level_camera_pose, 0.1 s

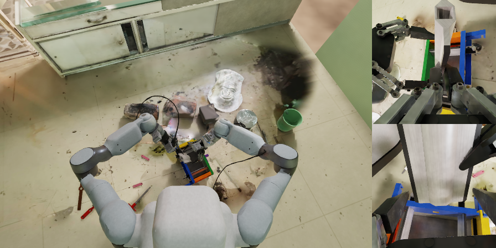R 31 1228 322, -64 67 -38, -56 -6 83, 90. L -1 1191 333, 64 66 -38, -75 45 -48, 5. Camera 1509, 2 91 41, 100 -2 0
R508807331436567462444494583090 L500798333564566462425545452005

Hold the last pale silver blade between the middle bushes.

R511804332436567462445494583090 L500798333564566462425545452000
